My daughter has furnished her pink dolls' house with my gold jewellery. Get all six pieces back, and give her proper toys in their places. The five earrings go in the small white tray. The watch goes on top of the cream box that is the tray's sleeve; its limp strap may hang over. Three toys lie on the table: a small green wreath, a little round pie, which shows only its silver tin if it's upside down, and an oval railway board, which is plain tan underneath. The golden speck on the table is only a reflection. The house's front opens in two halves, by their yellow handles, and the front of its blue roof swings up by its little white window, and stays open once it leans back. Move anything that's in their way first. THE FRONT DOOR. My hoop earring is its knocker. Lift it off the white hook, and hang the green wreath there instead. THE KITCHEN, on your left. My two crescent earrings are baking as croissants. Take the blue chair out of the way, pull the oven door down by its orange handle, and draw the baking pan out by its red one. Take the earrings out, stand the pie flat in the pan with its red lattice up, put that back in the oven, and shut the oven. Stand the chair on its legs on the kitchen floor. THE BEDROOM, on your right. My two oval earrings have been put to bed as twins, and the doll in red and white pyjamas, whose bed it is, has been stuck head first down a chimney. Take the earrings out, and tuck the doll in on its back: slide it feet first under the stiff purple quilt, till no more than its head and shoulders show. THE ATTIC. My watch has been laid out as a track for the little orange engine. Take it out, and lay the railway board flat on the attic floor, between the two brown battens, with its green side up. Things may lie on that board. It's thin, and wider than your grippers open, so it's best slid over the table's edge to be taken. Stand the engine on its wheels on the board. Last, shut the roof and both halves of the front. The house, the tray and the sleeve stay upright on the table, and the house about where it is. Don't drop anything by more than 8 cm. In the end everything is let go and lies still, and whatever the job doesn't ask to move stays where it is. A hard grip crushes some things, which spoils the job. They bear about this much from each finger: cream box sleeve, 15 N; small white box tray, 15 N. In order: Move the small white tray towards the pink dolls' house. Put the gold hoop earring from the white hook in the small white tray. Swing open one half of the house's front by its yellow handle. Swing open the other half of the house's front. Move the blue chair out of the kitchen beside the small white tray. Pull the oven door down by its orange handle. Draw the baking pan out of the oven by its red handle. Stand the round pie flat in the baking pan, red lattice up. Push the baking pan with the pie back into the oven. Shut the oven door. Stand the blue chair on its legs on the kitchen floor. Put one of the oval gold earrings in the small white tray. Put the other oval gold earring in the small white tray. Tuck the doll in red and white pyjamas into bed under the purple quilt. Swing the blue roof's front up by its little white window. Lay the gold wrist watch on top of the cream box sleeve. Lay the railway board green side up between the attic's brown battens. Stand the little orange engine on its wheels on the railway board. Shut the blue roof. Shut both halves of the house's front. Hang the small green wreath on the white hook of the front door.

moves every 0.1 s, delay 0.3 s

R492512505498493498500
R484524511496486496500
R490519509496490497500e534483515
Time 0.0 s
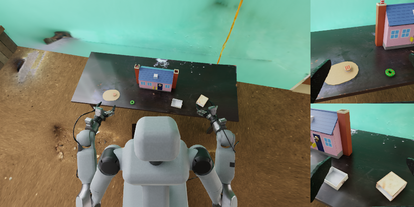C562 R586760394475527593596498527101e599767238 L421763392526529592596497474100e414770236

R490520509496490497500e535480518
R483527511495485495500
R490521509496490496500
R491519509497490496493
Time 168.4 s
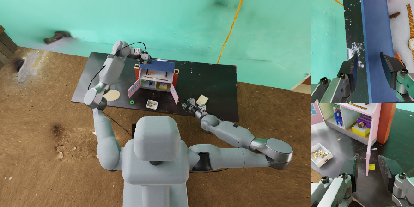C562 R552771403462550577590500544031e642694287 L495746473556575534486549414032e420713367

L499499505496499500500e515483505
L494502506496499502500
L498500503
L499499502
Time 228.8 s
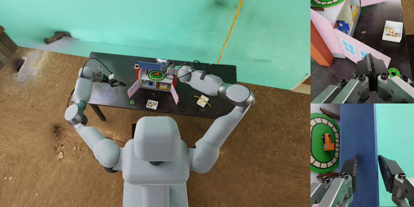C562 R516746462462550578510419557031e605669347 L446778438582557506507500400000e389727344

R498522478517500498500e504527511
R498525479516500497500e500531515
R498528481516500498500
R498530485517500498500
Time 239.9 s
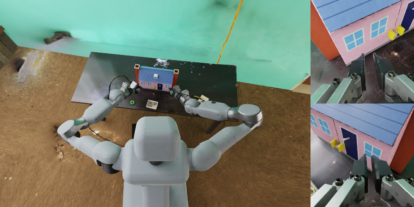C562 R533782433460550577589499546014e629698332 L473791440546565561580500440015e378735325

R518490469499500500508 L481518478490501507509
R508491478e515509470 L489510486493501504500e496483502
R508492478500499501513e514512467 L488511487493500505513e497481503
R513490474500500501513 L482515483492501507512
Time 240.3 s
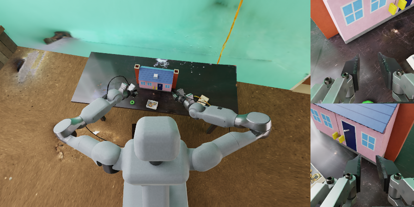C562 R539778424461551577589499546025e636700319 L466797433540575553579500439027e376729324

R516490471500500501509 L481517480491501507508
R507491479 L486512486493500505500e499471507
R506493483500500500512 L487510490495500505513
R506493483500500500512 L488510491495501505513
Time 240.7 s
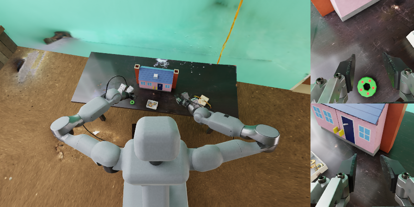C562 R546775415462550577589499545038e641704304 L461803426535583544579499438039e375722325

R506493484500499501509 L490509490495501504509e502479508
R504494487 L492507492496501503500
R503495490 L493506494497501503500
R501494492 L496505494497500502500
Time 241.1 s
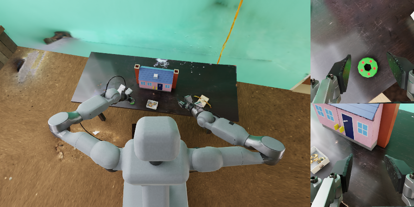C562 R550773408462551577590500544050e643708290 L455807422530588537578500438052e375712328

R500495493 L497504495498500502500
R500495494 L496504496498501502500e503485506
R500495493501500500500 L497504495498501502500e504483507
R501495493 L496503496498500502500
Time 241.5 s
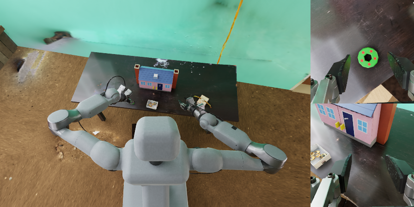C562 R552772405462550577590500544050e643711282 L453809419527590534578500438052e376708329

R499497495 L497503497
R497498498
R496498498 Le503492505
R496498498 Le503492505
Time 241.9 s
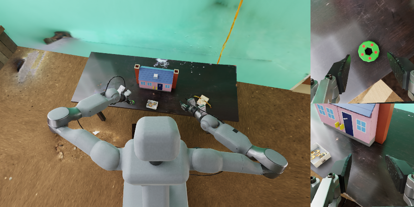C562 R553771403463550578590499543050e643712279 L452810418526591532578500438052e376704331

R496498498
R497499499
R497499499
hold
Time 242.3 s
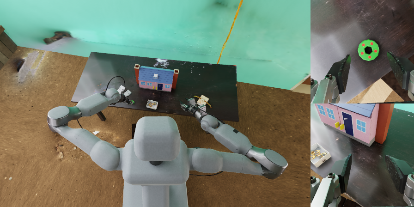C562 R553771403462550578590500544050e643713278 L452810418525591532578500438052e377703331

hold
hold
hold
hold
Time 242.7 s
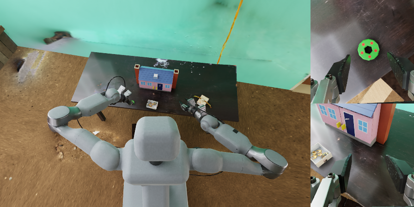C562 R552771403462550578590500544050e643713278 L452810418525591532578500438052e377703331

hold
L502505502
L504510502
L503512500
L501511500e509488512
L501509502e510483514
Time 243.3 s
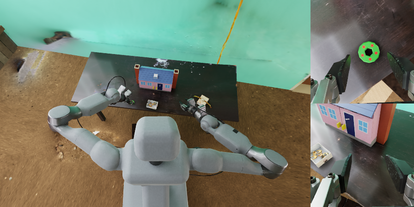C562 R552771403462550578590499544050e643713278 L453811419526591532578500438052e378702333

L498507502
L498507502
L500505501
L500505500e508488509
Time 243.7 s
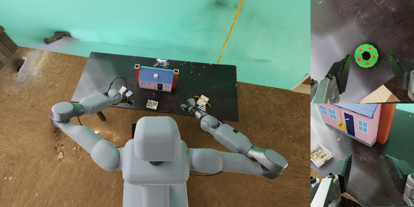C562 R552771403462550578590499544050e643713278 L454815420526591532578500438052e381699337

L501506500e510485511
L497503500500501502494
L497502500500501501494
L499500500500500500488
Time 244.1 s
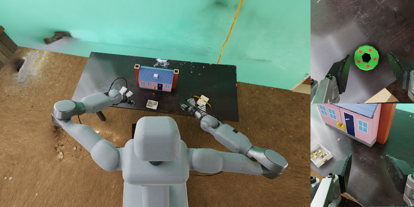C562 R552771403462550578590499544050e643713278 L455816420526591532578500438052e383697339

L500500500500500500488
L500500500500500500488
L500500500500500500488
L500500500500500500490
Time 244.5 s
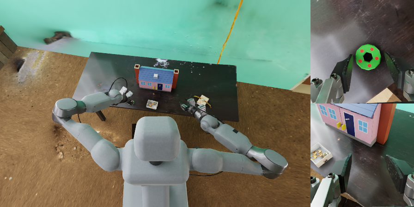C562 R552771403462550578590499544050e643713278 L454817420526591532578500437038e384695340

L500500500500500500494
L500500500500500500494
L500500500500500500494
L500500500500500500504
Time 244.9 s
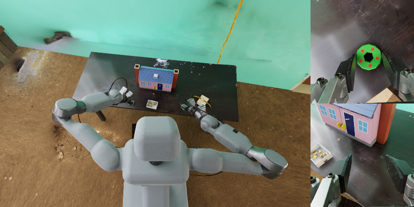C562 R552771403462550578590499544050e643713278 L454817420526591532578500437036e384695340

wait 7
L506482502505502502500
L513464505510504503500
L523467507514507504500
L526480508516508505500
L528491504516509504500
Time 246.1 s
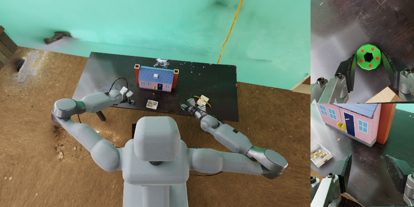C562 R552771403462550578590499544050e643713278 L456810421524590537576506436036e384694339

L527495503516509504500
L525498501515508505500e509503512
L526497501515508505500e510505514
L526497502515509505500
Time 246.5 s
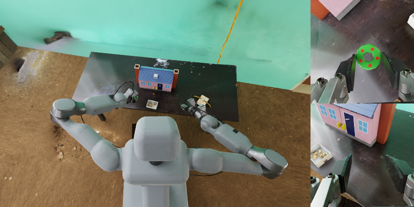C562 R552771403462550578590499544050e643713278 L466803426524579557568529432036e384693340

L525498502515508505500
L525498503515508505500
L526499503515508505500
L524498504515508505500e512519515
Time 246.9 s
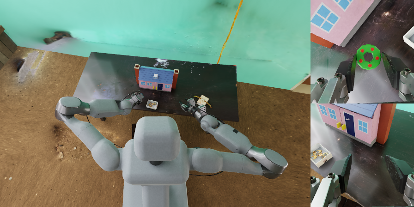C562 R552771403462550578590499544050e643713278 L476799429526564572557550435036e389696345

L524499504515508505500e512521514
L522498505516507505500
L524497505516508505500
L523499505515508505500
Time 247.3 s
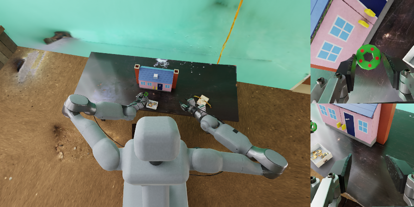C562 R552771403462550578590499544050e643713278 L486797431532547582546569443036e395702352

L522498506516507505500
L522498506516507505500
L522500506515507506500e517521511
L520499508516507506500e515520509
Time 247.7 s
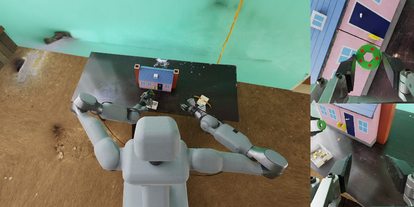C562 R552771403462550578590499544050e643713278 L496793434540527588535584458036e402708358

L518498507514506505500
L512500505509504504500
L508500506506503502500
L507500508505502502500
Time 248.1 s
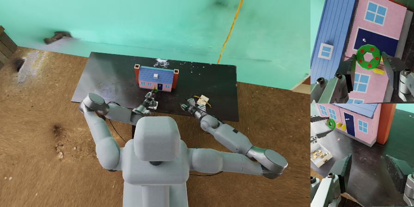C562 R552771403462550578590499544050e643713278 L506791436548509587526593476036e409715362

L506501508505502502500
L506501506504502501500
L504502505503501501500
L505500505503501501500
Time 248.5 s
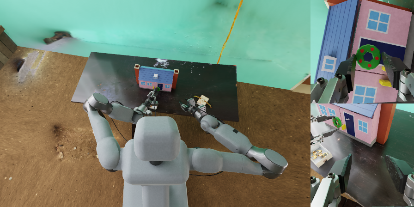C562 R552771403462550578590499544050e643713278 L510790439551503586523596483036e413717364

L505500505503502501500
L504500505503502501500
L501502502
L500502500
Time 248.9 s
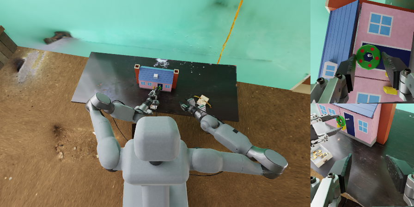C562 R552771403462550578590499544050e643713278 L512789441553500585522597487036e415718365

L500502499
hold
hold
hold
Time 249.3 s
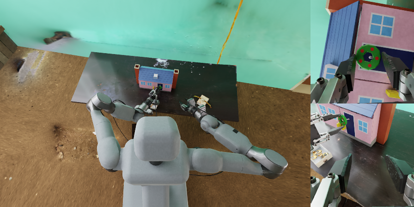C562 R552771403462550578590499544050e643713278 L512790441553499585521597488036e416719365

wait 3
L500501502
L500502505
L501501507
L501501508
L501500506
L500500506
L501502507
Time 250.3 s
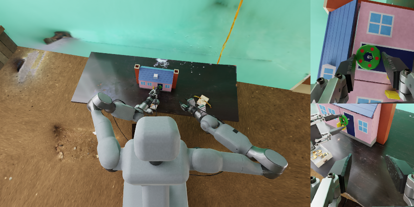C562 R552771403462550578590499544050e643713278 L512790444553499585521597488036e417719365

L501501506
L501502506
L501502507
L501502506
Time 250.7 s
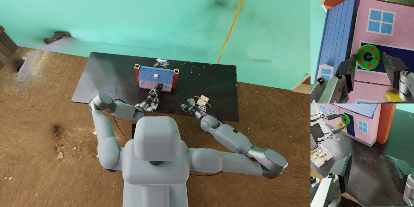C562 R552771403462550578590499544050e643713278 L512791446553499585521597488036e418720366

L501502506
L501503506
L500502506
L500500500
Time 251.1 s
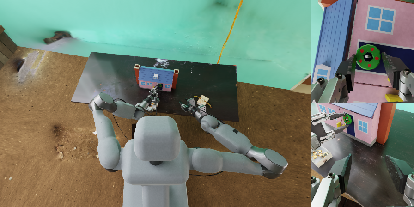C562 R552771403462550578590499544050e643713278 L513792448553499585521597488036e419720366

hold
hold
hold
hold
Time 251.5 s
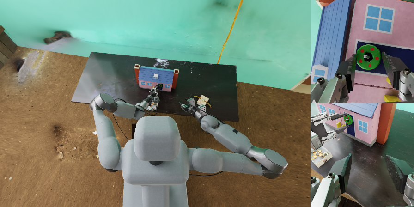C562 R552771403462550578590499544050e643713278 L513792448554499584521597488036e420721366

L499500501
L499500500
L499500500
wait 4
L500501500500501500514
L500501500500501500514
L500501500500500500511
hold
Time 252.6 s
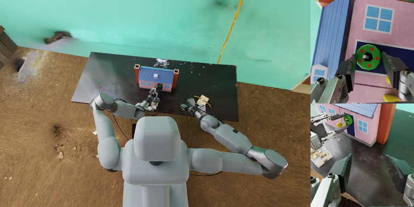C562 R552771403462550578590499544050e643713278 L513792448554499584521597488043e419721366

hold
hold
hold
L496500492
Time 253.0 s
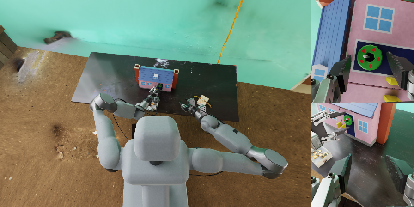C562 R552771403462550578590499544050e643713278 L513792448553499584521597488050e418721366

L491500483
L482499478
L477495478
L471490483500500500508
L469486487500500500508e468489482
L470485490501500500506e469490481
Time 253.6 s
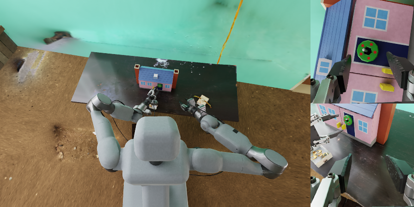C562 R552771403462550578590499544050e643713278 L506792441554499584521597488049e413719363

L470486490500499499514
L471486489500500500513
L472487490500500500509
L483491495
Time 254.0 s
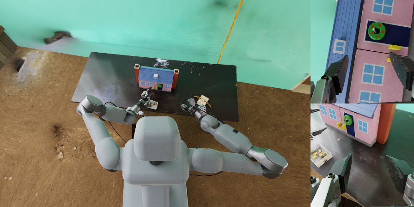C562 R552771403462550578590499544050e643713278 L494787436554499584521597488061e402715357

L487492495e486496488
L487492495e485496486
L485492497
L490492497
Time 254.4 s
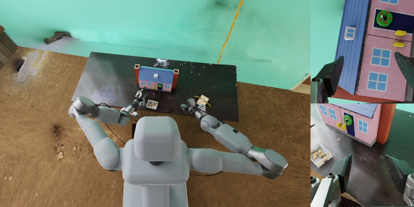C562 R552771403462550578590499544050e643713278 L486784433554499584521597488070e395710352

L491495497
L492496497
L493496498
L493496498
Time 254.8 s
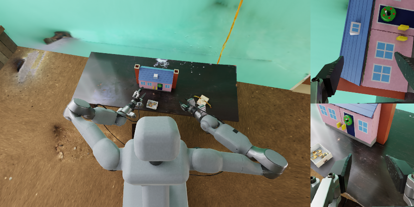C562 R552771403462550578590499544050e643713278 L481782431554499584521597488070e391709349

L494495498
L495496498
L497497499
L499499500
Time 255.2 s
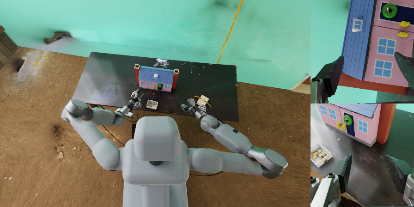C562 R552771403462550578590499544050e643713278 L478781430553499584521597488070e389708347

hold
hold
hold
hold
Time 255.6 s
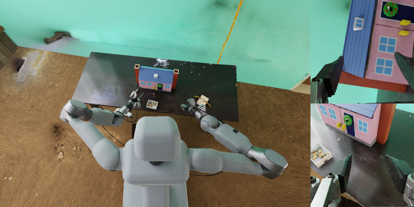C562 R552771403462550578590499544050e643713278 L477780430553499585521597488070e388707346

hold
hold
hold
hold
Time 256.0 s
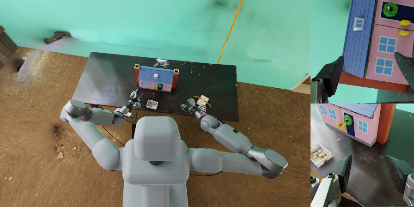C562 R552771403462550578590499544050e643713278 L477780430554499584521597488070e388707346

hold
hold
hold
hold
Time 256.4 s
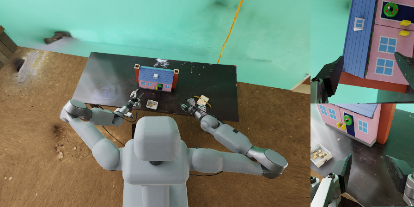C562 R552771403462550578590499544050e643713278 L477780430554499584521597488070e388707346

hold
hold
hold
hold
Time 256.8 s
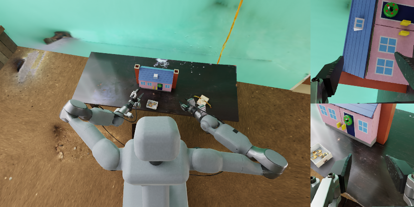C562 R552771403462550578590499544050e643713278 L477780430554499584521597488070e388707346

done
